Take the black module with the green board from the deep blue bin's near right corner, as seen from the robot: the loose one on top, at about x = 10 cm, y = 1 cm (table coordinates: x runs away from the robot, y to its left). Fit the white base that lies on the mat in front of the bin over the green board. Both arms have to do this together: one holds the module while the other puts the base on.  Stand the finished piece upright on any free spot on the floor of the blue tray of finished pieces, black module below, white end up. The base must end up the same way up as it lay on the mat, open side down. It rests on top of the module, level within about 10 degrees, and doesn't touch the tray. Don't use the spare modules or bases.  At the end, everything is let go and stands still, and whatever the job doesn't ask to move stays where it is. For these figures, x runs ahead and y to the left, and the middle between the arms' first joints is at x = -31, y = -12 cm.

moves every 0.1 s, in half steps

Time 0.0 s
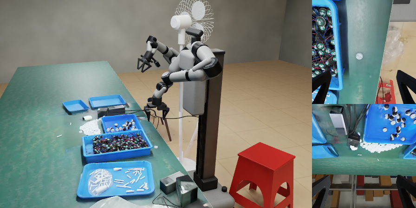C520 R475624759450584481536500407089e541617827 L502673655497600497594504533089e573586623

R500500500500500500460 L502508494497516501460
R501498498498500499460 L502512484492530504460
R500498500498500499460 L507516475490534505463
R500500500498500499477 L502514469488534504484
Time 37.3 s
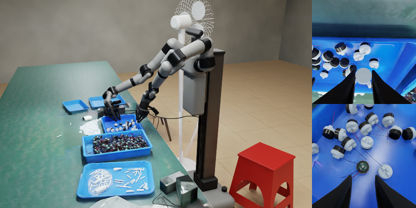C520 R439702721551573454433500426031e487627766 L474692693462592492529504404022e530580649

L534496482487498536500
L534496482485498535500e512520483
L535498485486498533500e508532484
L541506487489496532500
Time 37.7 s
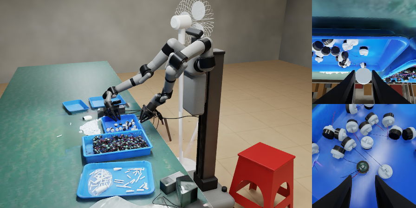C520 R439702721551573454433500426031e487627766 L478690687438576481530502405022e532584647

L544512488487496529500
L542510500489500532500
L534516506490502535500e522602468
L538530490489496532500
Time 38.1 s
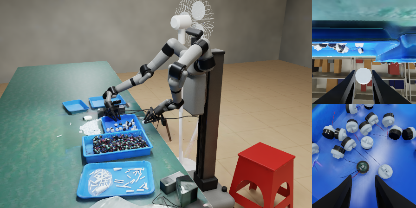C520 R439702721551573454433500426031e487627766 L483690687421557477529501404022e532596646

L536540483489492526500
L527534497492496523500
L518526502493498519500e527574495
L514524507497498508500e529552489
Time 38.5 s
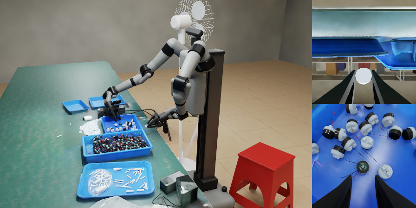C520 R439702721551573454433500426031e487627766 L488696685413539471532501405022e537614643

L511522500
L510520495
L504514499e526522486
L505512504e534524482
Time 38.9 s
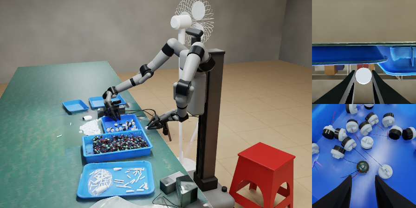C520 R439702721551573454433500426031e487627766 L488699685413538469533500406022e540619642

L513516500
L516516503
L507508505
L504504501e510506495
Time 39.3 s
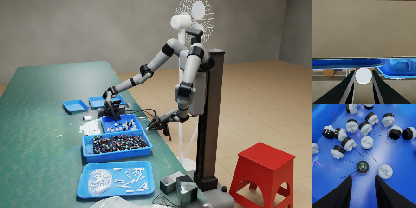C520 R439702721551573454433500426031e487627766 L489701685413539469534500406022e543621641

L503504503e510506495
L504504501
L504502506
L502500505
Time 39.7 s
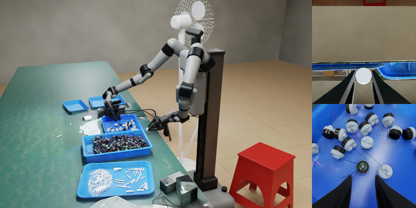C520 R439702721551573454433500426031e487627766 L489701684413539469534499406022e544622640

hold
hold
hold
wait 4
L500510500
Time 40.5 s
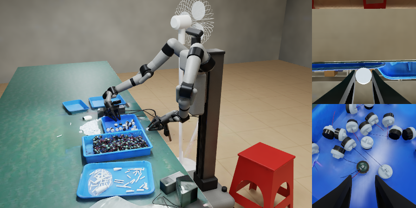C520 R439702721551573454433500426031e487627766 L489701685413539469533499406022e544622640

L502518501
L503516499
L499512502
L497512503
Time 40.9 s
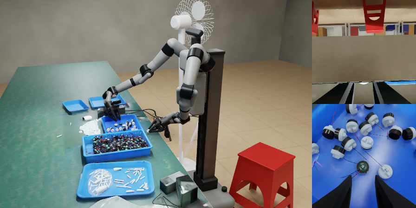C520 R439702721551573454433500426031e487627766 L490705685414540469533498406022e545624641

L497510501e508514501
L499506504e508512501
L501508498
L503508497
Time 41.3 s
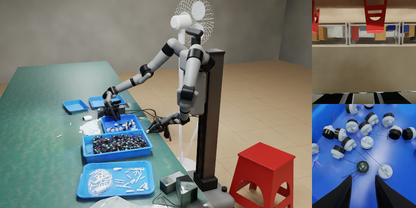C520 R439702721551573454433500426031e487627766 L490706686413540470533500406022e546626641

L501506496
L499502496499500502516
L499502496499500502516
L498500499500500500510
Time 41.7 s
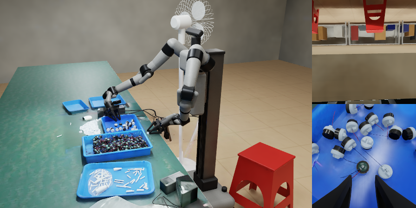C520 R439702721551573454433500426031e487627766 L490706685413539469533499406037e546626641

hold
hold
hold
L500498500502506488500
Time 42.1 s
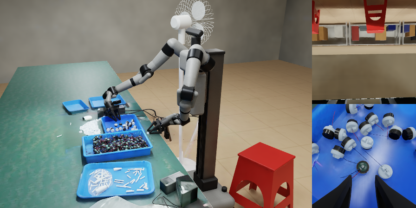C520 R439702721551573454433500426031e487627766 L490706685413539470533500406037e545626641

L500496500504514476500
L497490497502518471500
L498494489500516470500
L499494491502516471500e519444471
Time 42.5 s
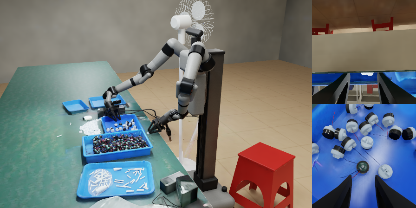C520 R439702721551573454433500426031e487627766 L491706687420557480522497403037e544615638

L498494493502516471500e525452471
L498498489502514471500
L500498489502514471500
L498496495502514471500
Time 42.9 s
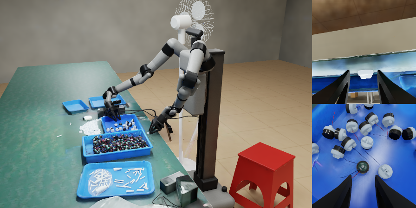C520 R439702721551573454433500426031e487627766 L492707686434574491509496401037e547605633

L495494496502516471500
L495494496504516472500e501466496
L495496496504516472500e499472497
L501500496502516469500
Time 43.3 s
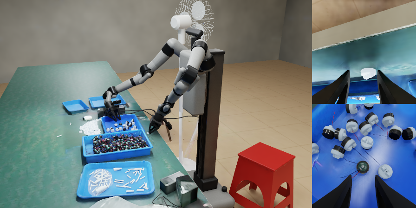C520 R439702721551573454433500426031e487627766 L493707687454589501495498400037e546598633

L502502494502516469500
L492496497501510485500
L492494499
hold
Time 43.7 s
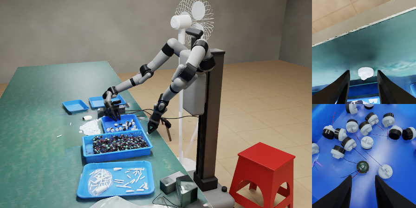C520 R439702721551573454433500426031e487626765 L492707686463593503490500400037e544595634

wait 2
R505510498504500506500 L498502499
R509516493507500509500 L494502498
R504506495506500506500 L494502498
R494496492502502507500 L496502499
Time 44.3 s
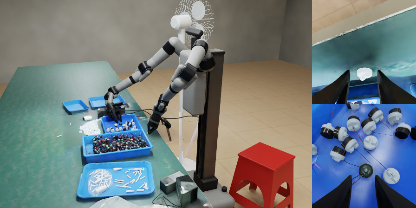C520 R441704721549577458433501426031e485620762 L491707686463593503490499401037e544595634

R501504490 L496504499
R508508490503498503500 L496504499
R507508492 L496502499
R508512494
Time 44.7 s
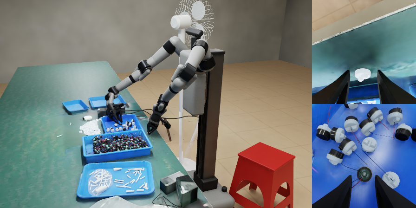C520 R442706720547578459433501425031e485618760 L491708685463593503490499401037e543596634

R502508494
R504508495
R503506497
R504506499
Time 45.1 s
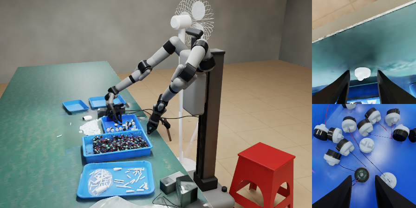C520 R441706719547578459434500425031e485618760 L491708685463593503490499401037e543596635

R504506499
R503504499
R502504501
R502504501
hold
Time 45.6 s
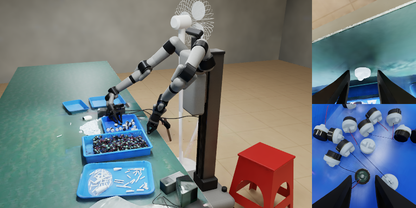C520 R442706719547578459434500425031e485618760 L490708685463593503490499401037e543596635

hold
hold
hold
R502502501e499494496 L499500502
R502504501e499496496 L499502502
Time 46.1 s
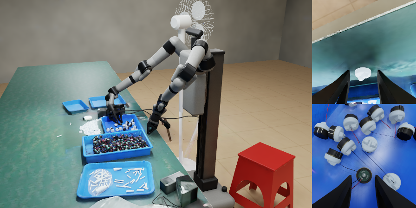C520 R442707720547579460434501425031e485618759 L490708685463593503489499401037e543596635

hold
R502498494
R501498496 L500500500500498500494
L498500499500498500494
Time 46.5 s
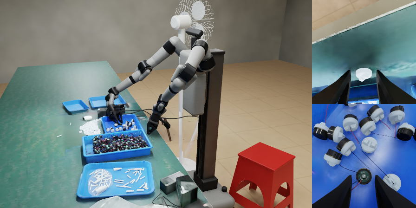C520 R442707719547579460434501425031e485618759 L490708685463593503490499401033e543596635

L498500499500500500488
R499498497 L500500500500500500488
L500500500500500500492
hold
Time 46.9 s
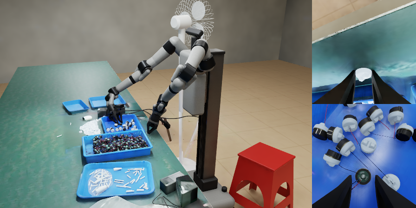C520 R442707719547578459434501425031e485618759 L490708685463593503490499401022e543596635

hold
hold
L500500500500500500507
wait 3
L502488501
R501498498 L502476501
L503458503
L502446494
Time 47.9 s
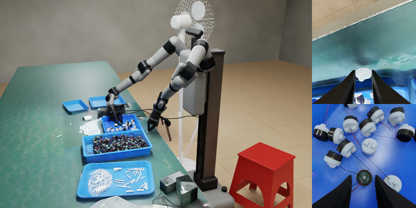C520 R443707719547578459434501425031e485618759 L491703687464593505489501401022e544593634

L484440503501512504500
L466442511502526507500
L443462524503534510500
L432484529502538511500
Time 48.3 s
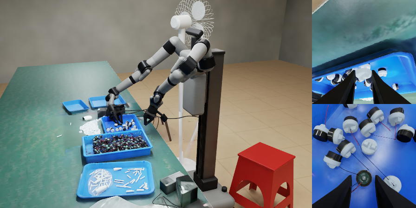C520 R443707719547578459434501425031e485618759 L484694690461591513472501404022e543587636

L457498521500524506500
L462502523501522504500
L447504530502532505500
L457500521502522505500
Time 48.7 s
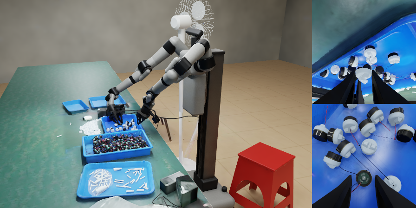C520 R443707719547578459433501425031e485618759 L473694694460589521455500411022e536589640

L460500528502524505500
L454508533504532506500
L467508522502522505500
L465504534502520505500
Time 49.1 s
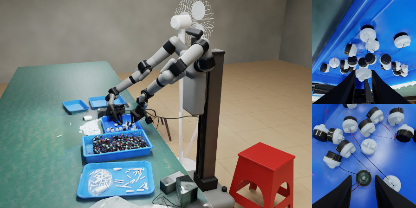C520 R442707719547578459433501425031e485618759 L465695698461587529441500420022e531592645

L454510541502528505500
L462508535503520503500
L466508541502508501500
L466514543
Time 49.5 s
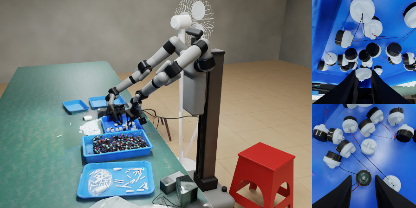C520 R442707719547578459433501425031e485618759 L457697705462586534433499426022e525596651

L464514542
L477510534
R500502500499500502494 L483512524
R500502500499500502494 L485512518
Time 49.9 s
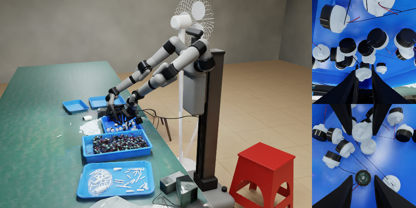C520 R442707719547578458433500426028e485618759 L452699710462586534432499426022e521600656

R501500503502500501488 L487510519
R500500500502500501490 L490508518
R500500500500500500495 L492508512
L492506510
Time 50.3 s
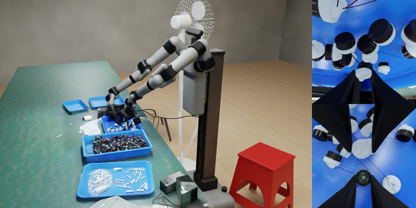C520 R442707719546579459433500425019e484617758 L449700713462586534432499426022e519602660

L495506509
L495506509
L495506509
L495504509
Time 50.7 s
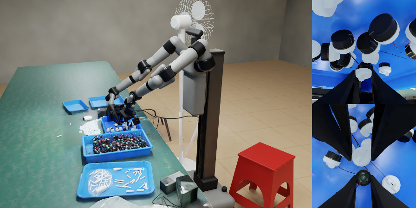C520 R442707719546579459433500425019e484617758 L447701715462586534432499426022e518604662

L498502506
hold
hold
hold
L493504502
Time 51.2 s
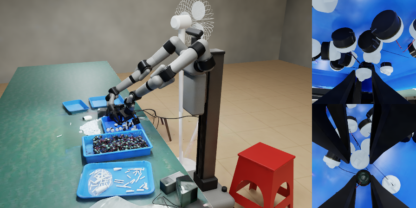C520 R442707719546579459433500425019e484617758 L447702715462586534432499427022e518604662

L488508504
L490508509
L493506513
L495504509
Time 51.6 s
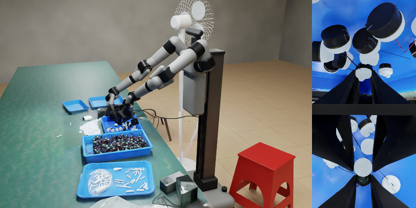C520 R442707719546579459433500425019e484617758 L445703716462586534432499426022e517606665

L496502505
L498502506
L499506504
L499510504
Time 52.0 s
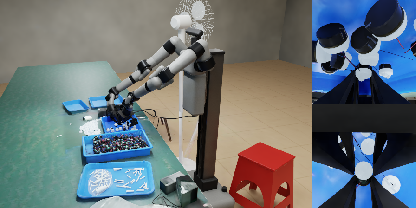C520 R442707719546579459433500425019e484617758 L444704716462586534432499426022e517607666

L501508503
L501502503
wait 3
L499504502
L499508502
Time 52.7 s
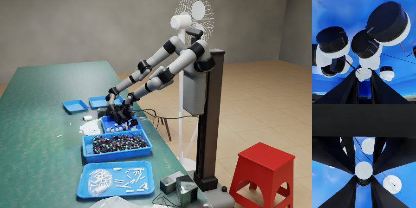C520 R443707719547579459433501425019e484617758 L444705717463586534432500427022e517607666

L499506502
L499504502
L499504504
L499504504
L499504502
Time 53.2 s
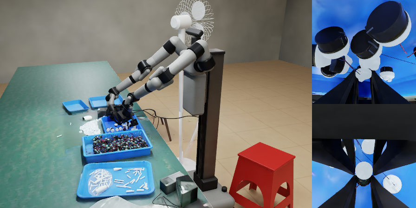C520 R442707719546579459433501425019e484617758 L444705717463586535432500427022e517608666

L499502502
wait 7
R498500499500500500516 L501496503
R497498501500500500516 L502490505
R495496502500500500511 L498492506
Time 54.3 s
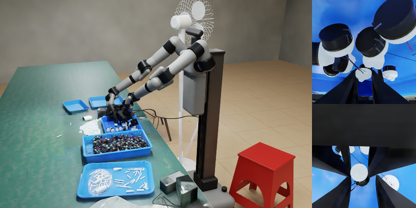C520 R442707719546579459434500425033e484617758 L445705718463586535432500427022e517608667

R496498505 L494494504
R494496504 L493500502
R496498505 L492502506
R497500503 L494502506499500497500
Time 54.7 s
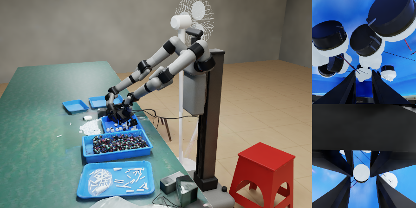C520 R441706719546578459434499425034e485618759 L443705718462586534432499426022e516608668

R497500503 L497502509496500494500
L499502508491500488500
L501504509488502485500
L501504509492502493500
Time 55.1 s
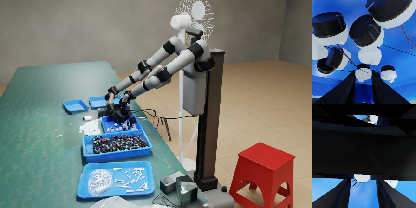C520 R441706719547578459434499425034e485618760 L442705718469591529432500426022e514608673

L501502509
L502502505
L502502505
L502502505
L502502505
L502502505
L502502505
L502502505
L502502505
L502502505
L502500505
L502502507
R497490503 L502502505500500500514
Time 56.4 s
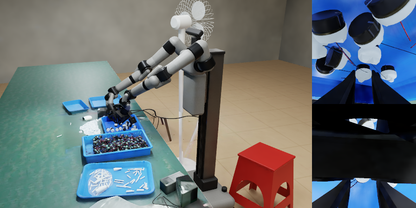C520 R441706720547578459434500425035e485618760 L442705718469591528432499426023e514608674

R493480508 L502500505501500498512
R487466512 L506490502503500499508
R478450514 L506482494500500500505
R468436512 L509470482498500499505
